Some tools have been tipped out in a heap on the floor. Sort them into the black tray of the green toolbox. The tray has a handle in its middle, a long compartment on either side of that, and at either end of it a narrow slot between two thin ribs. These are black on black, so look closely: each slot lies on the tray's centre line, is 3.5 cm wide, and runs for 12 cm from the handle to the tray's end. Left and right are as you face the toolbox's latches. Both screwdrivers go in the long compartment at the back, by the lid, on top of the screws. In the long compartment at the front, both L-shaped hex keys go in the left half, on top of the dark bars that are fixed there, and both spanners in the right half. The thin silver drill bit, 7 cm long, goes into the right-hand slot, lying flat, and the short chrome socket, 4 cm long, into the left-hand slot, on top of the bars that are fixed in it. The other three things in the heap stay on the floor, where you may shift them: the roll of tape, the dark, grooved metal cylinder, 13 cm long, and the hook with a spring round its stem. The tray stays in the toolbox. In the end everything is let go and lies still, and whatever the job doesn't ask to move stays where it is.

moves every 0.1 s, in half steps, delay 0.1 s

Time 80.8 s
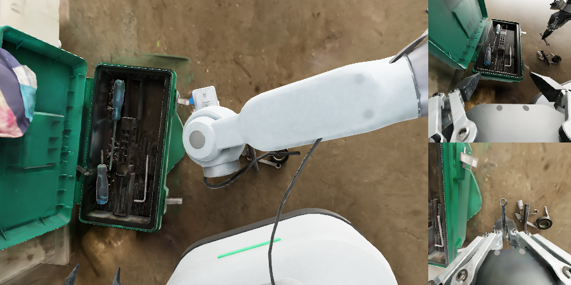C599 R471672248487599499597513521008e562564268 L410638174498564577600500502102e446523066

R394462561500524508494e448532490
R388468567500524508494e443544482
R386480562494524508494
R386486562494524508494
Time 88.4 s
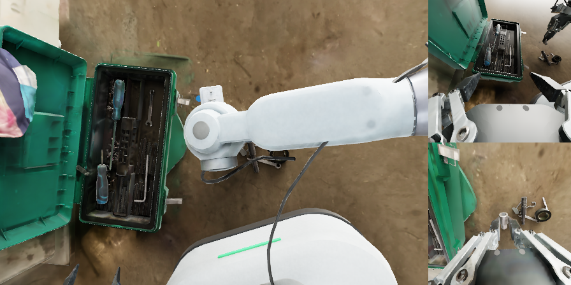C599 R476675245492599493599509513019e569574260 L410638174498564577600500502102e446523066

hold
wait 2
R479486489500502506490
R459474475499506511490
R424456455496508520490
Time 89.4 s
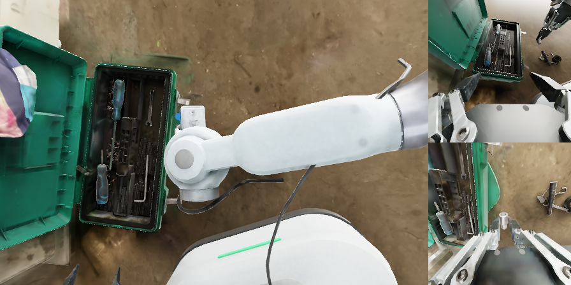C599 R455663232472596492596528504019e563579258 L410638174498564577600500502102e446523066

R383464430494508527490e451560455
R385476426493508525490e449566444
R385482426493510525490
R389492434495510524490
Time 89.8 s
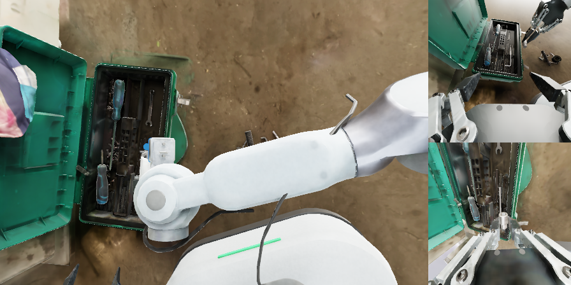C599 R431656217454588491589546497019e553589250 L410638174498564577600500502102e446523066

R390498435493508522490
R415528450494506514490
R435552470497504508490e460534447
R461566490e474526456
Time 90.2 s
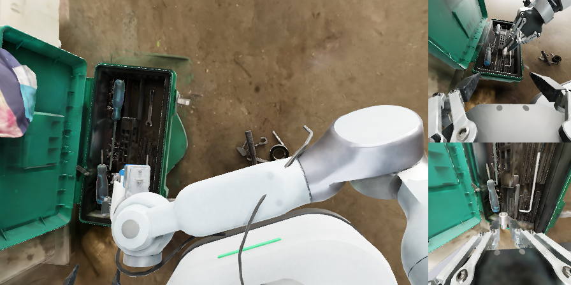C599 R410657205441580490581559491019e541597240 L410638174498564577600500502102e446523066

R476564495
R486552502
R490544501
R494524500
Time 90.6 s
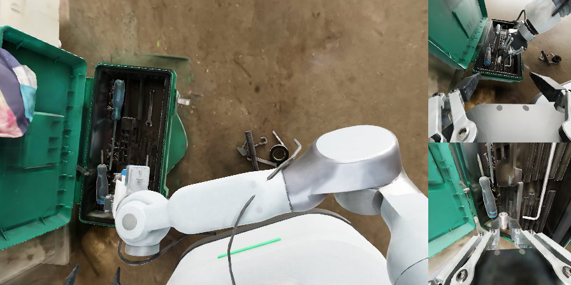C599 R405668204440580490580559490019e538600234 L410638174498564577600500502102e446523066

R497508500
hold
hold
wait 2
R500502500501500499514
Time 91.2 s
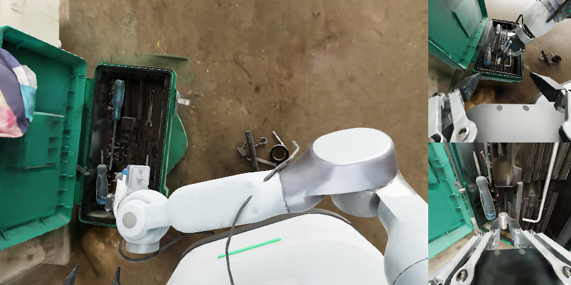C599 R404670204440580490580559490019e537601234 L410638174498564577600500502102e446523066

R501500501500500500507
hold
hold
R514478501
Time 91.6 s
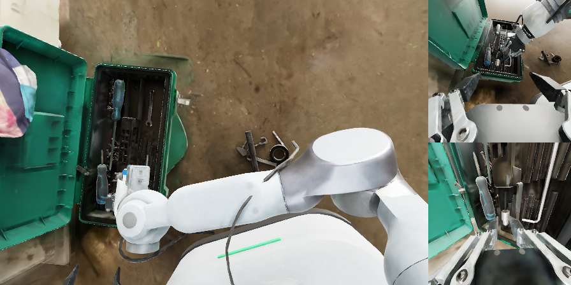C599 R405670204441580490580559490026e537600234 L410638174498564577600500502102e446523066

R527458503
R532430509
R532408509501500499500
R565428527505496490500
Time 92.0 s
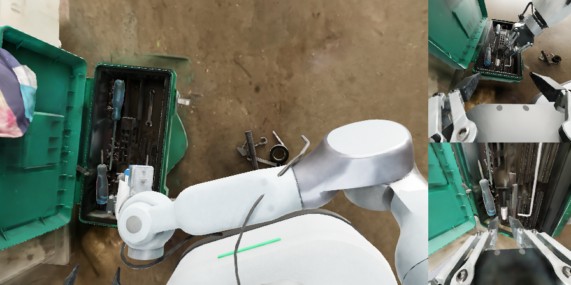C599 R411661206442581490581557490026e542599238 L410638174498564577600500502102e446523066

R597456542508492485500
R622490560509492481500e578474535
R620498556508490479500e578476524
R622510557508492476500
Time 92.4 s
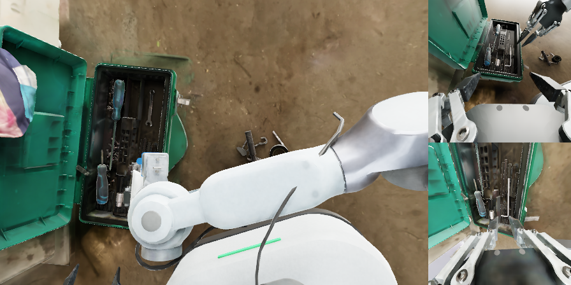C599 R431655215453588492588547497026e554593246 L410638174498564577600500502102e446523066

R622514557510490478500
R620526558510490478500
R620540556508490476500
R615556553505490476500
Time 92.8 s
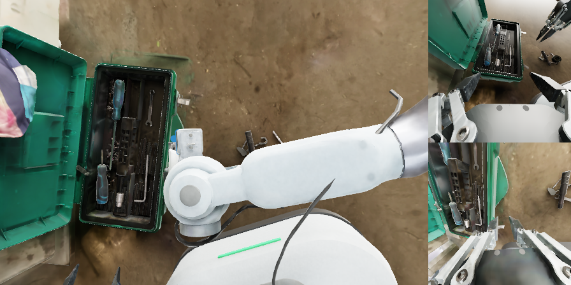C599 R456660227469595495595531506026e568586250 L410638174498564577600500502102e446523066

R614568551505490476500
R607582549507490475500
R601590549505490476500
R593598546505492479500
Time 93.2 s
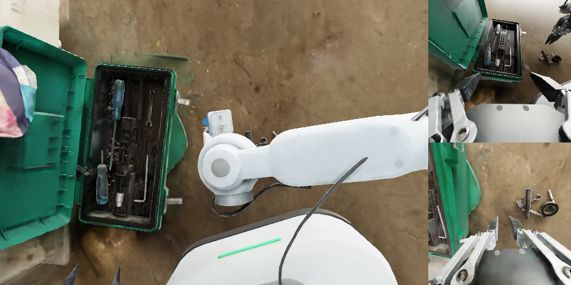C599 R478674236485599497598515515026e577581251 L410638174498564577600500502102e446523066

R591602547507492478500e513510485
R574584531502494482500e505514485
R554564521501496486500
R526532514502498493500
